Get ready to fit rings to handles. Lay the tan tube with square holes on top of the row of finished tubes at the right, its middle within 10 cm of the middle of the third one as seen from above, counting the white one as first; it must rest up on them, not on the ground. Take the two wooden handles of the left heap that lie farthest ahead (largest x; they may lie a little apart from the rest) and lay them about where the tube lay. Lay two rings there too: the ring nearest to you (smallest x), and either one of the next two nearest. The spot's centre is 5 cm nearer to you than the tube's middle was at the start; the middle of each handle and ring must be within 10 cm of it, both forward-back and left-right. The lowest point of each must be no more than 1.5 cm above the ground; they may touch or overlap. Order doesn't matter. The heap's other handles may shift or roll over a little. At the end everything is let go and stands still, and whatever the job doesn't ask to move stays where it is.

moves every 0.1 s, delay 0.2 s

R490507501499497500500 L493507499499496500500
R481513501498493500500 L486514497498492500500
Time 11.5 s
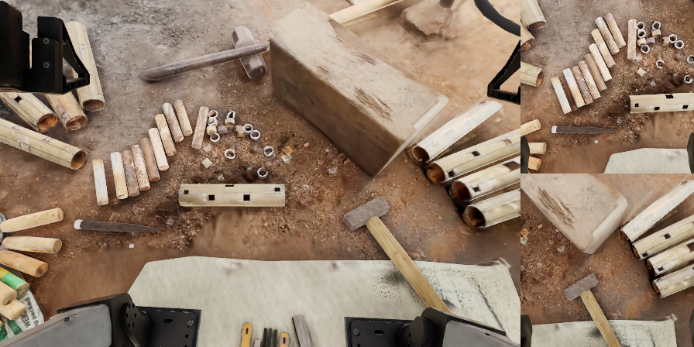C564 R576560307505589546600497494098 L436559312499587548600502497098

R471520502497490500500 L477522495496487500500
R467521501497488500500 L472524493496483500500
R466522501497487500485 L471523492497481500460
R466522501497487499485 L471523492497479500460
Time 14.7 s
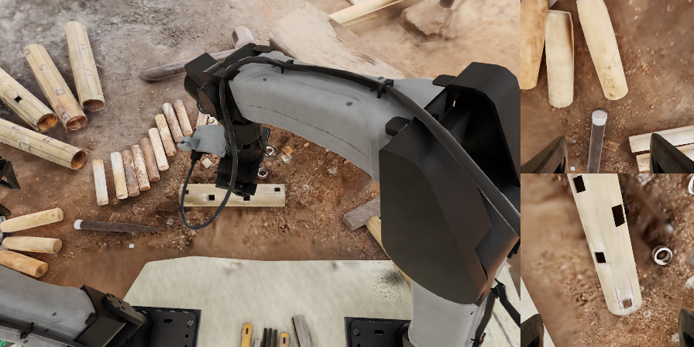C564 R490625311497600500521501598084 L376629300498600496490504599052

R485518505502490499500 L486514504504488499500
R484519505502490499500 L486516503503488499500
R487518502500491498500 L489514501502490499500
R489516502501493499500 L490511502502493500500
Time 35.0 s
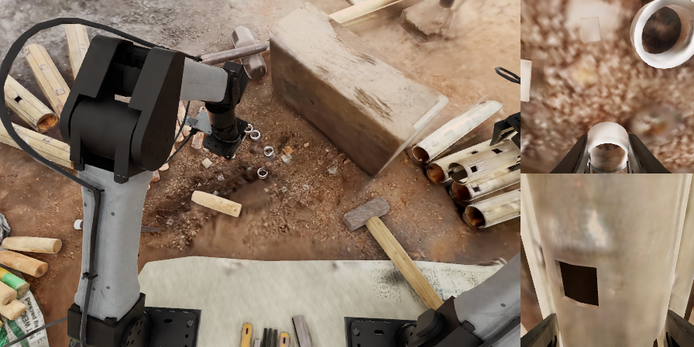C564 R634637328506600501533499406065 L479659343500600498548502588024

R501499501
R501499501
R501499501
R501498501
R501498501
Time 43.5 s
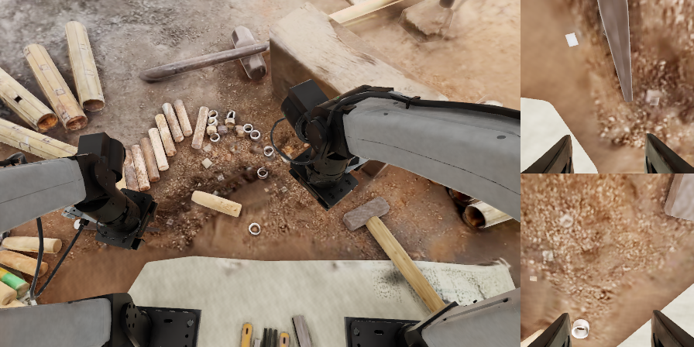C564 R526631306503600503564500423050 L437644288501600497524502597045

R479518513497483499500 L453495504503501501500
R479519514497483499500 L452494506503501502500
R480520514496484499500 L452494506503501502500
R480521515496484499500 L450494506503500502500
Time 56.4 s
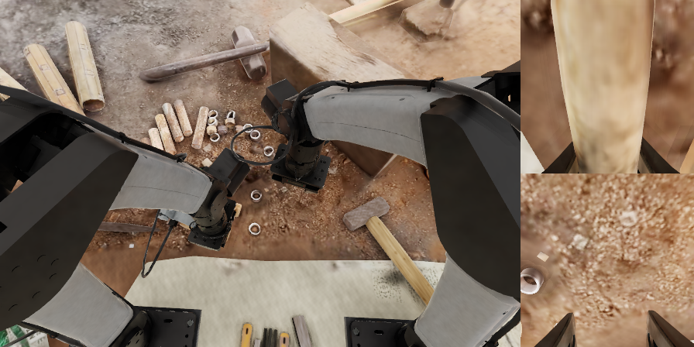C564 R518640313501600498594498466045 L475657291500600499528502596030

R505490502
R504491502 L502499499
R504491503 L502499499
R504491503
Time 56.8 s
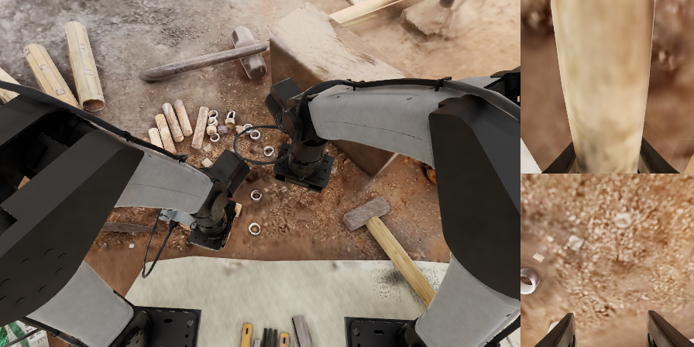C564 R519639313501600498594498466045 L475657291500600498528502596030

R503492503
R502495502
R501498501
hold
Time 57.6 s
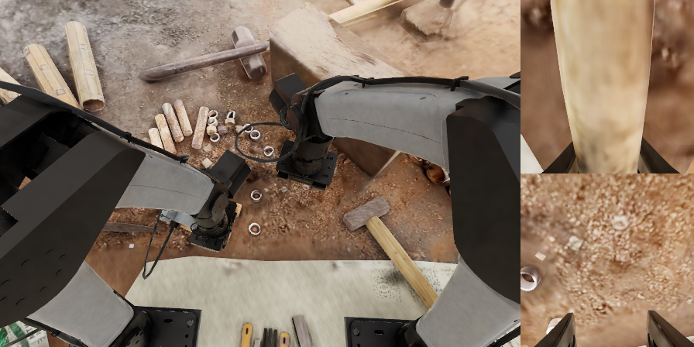C564 R520637313500600499595499468045 L476657290500600498528502596030

L500499501501500500519
hold
L500499502
L501499502
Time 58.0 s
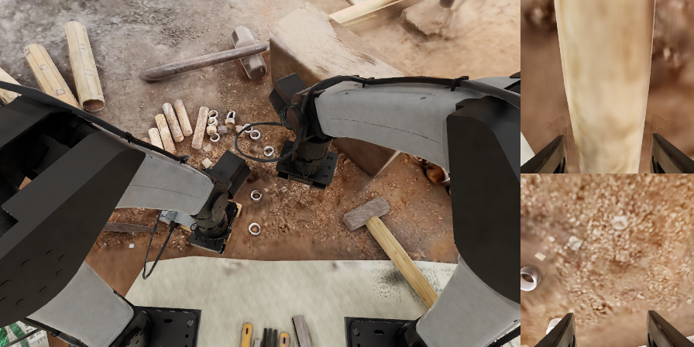C564 R520637313500600499595499468045 L476657290500600498528502596052

L503494505
L506488508
L509477512
L512469516
L508462518503500498500
L503459516503500498500
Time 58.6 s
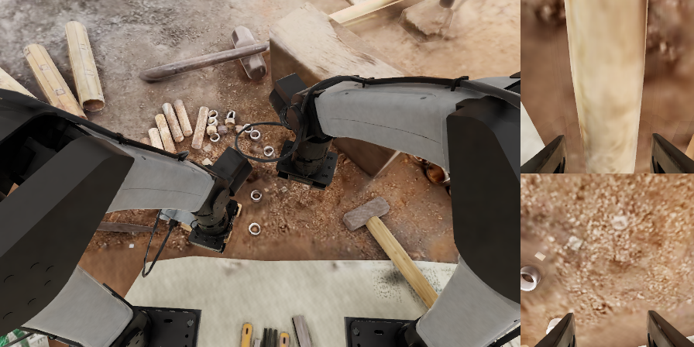C564 R520637313500600499595499468045 L476653290499600496528504596052

L494460513
L488462513503501499500
L483467514
L482471514
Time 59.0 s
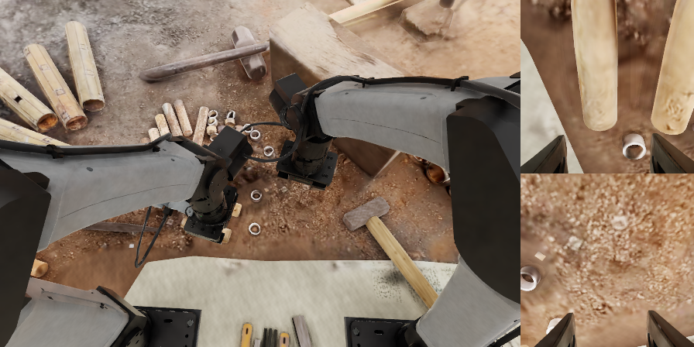C564 R520637313500600499595499468045 L476641292499600497528503596052

L488481513
L494489511502502499500
L498494509
L498495507
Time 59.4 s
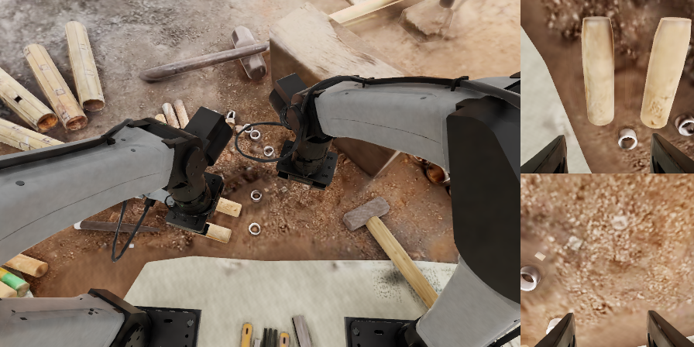C564 R520637313500600499595499468045 L471634294500600498527502596052

L499495507
L499494507
L500496506
L500498503
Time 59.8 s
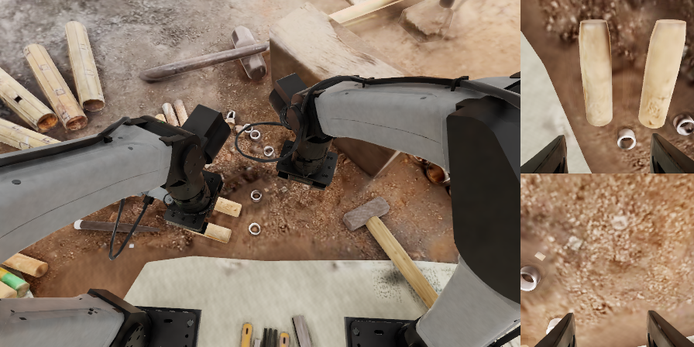C564 R520637313500600499595499468045 L471633295500600499528501596052

hold
hold
hold
hold
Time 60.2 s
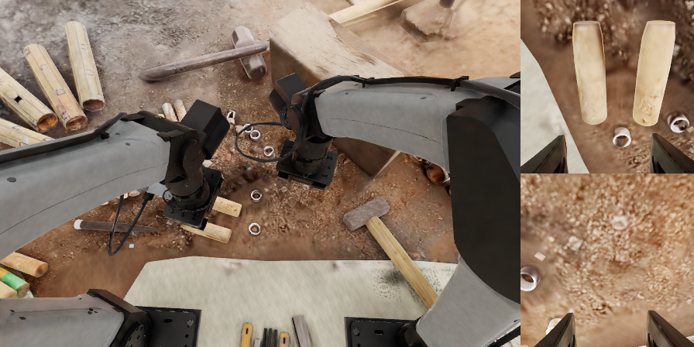C564 R520637313500600499595499468045 L471632296501600499529500596052

hold
hold
hold
hold
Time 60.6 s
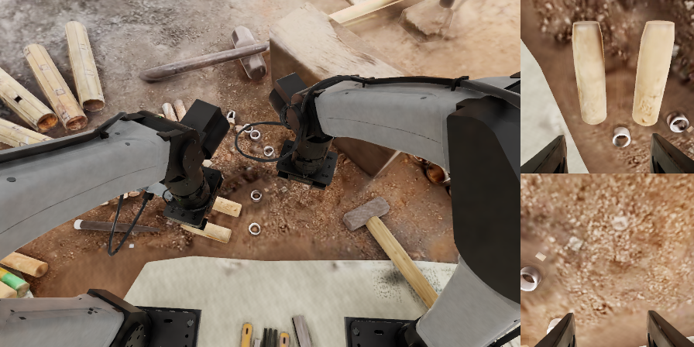C564 R520637314500600499595499468045 L471632296501600499529500596052

hold
hold
hold
hold
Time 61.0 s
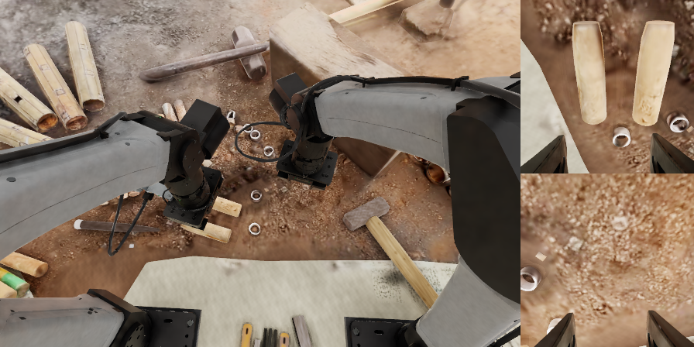C564 R520637314500600499595499468045 L471632296501600499529500596052

hold
hold
hold
hold
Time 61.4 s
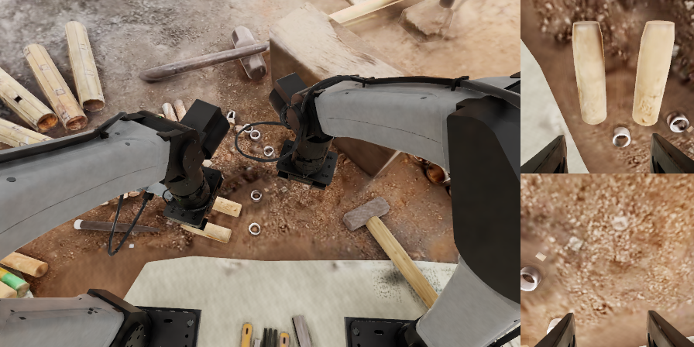C564 R520637314500600499595499468045 L471632296501600499529500596052

done
